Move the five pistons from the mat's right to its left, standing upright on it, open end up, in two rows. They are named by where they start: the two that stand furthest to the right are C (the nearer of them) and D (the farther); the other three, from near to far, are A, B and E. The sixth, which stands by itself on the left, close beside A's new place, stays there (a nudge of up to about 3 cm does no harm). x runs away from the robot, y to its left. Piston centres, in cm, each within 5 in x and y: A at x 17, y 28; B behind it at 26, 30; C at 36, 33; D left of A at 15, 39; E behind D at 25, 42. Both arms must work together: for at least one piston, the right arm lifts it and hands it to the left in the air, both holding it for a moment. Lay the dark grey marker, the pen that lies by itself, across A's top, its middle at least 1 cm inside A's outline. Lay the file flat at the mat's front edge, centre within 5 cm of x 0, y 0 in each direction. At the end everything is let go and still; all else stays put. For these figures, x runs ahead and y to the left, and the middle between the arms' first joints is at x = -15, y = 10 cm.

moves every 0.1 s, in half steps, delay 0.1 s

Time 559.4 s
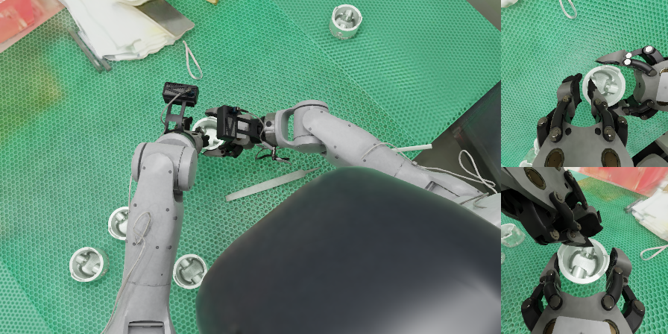C578 R471734318405530502502500600097e593700272 L465734322507584553599500487009e451687210

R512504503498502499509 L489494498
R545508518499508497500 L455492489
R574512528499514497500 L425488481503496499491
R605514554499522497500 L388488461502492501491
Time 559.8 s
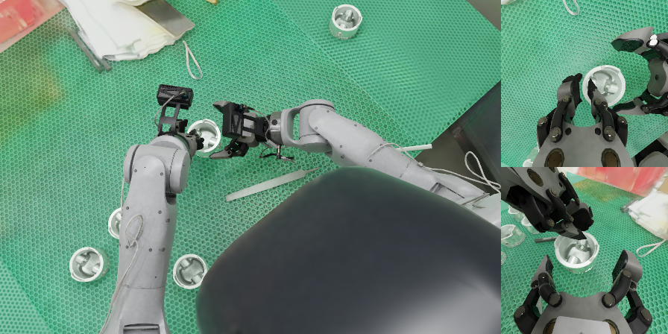C578 R476733321405529505506501600114e597700271 L460734320507584553599500486009e448687207

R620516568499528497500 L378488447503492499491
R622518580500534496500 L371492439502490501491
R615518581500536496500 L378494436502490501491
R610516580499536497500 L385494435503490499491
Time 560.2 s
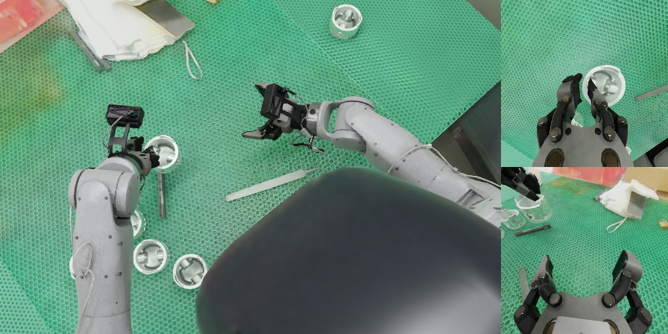C578 R498734335408530525527501596115e609696266 L436733309504584554600500492009e439686196

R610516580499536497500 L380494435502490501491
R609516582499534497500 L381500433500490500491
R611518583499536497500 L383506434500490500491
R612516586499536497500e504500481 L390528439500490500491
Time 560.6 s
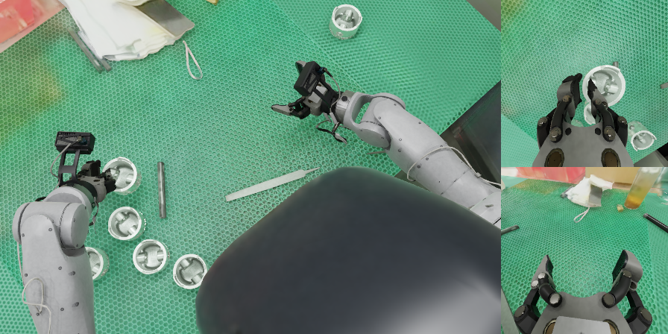C578 R519735352417529548550500587115e614694262 L413733295502584554600500497009e432683185

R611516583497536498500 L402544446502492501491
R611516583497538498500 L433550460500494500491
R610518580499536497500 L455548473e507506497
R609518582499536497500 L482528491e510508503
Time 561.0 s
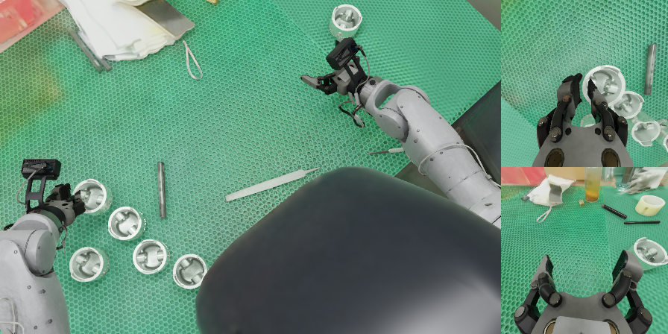C578 R540736369432530567570500571115e614694260 L396742286499584554600500501009e430681179

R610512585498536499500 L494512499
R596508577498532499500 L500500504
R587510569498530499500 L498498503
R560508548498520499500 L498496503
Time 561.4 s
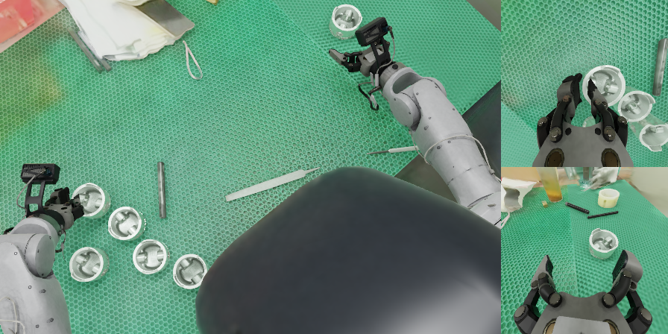C578 R560738385450530581585500552115e613695262 L395745285499584554600500502009e431682180

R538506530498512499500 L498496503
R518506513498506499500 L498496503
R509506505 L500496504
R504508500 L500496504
